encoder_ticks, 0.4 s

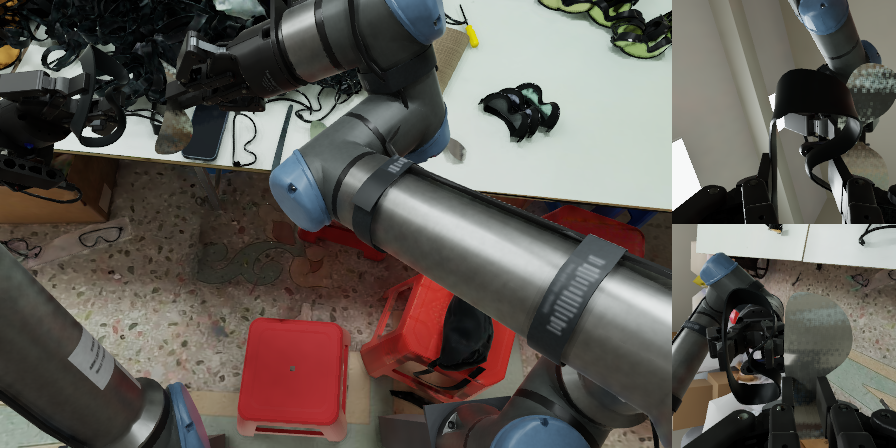R joints -51 -96 -109 -13 125 55, 472 112 372, 13 86 -50, 10 -52 -85, 18. L joints -61 -125 -86 -191 48 -45, 477 209 375, -15 -85 50, 15 -52 -84, 40. Camera 98 -20 776, 41 -10 -91, -10 -99 6
1472,958,805,1903,3474,2674,18,1352,621,1075,-131,2594,1533,40

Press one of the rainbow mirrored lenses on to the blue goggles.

1520,937,849,1920,3425,2722,0,1352,621,1075,-131,2594,1533,1
